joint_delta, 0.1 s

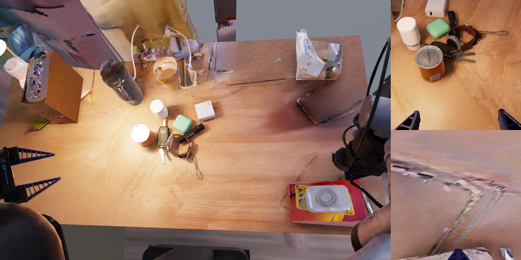R joints -39 -59 43 -43 -79 79 -96, 256 -509 16, -24 3 -97, -15 -99 0, 0. L joints 22 39 29 -128 101 80 154, 245 222 239, 35 -77 -53, -91 -41 0, 61. Camera 150 -198 857, 28 13 -95, 3 -99 -13

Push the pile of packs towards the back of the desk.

R564458472435469484569500 L500500500500500500500499
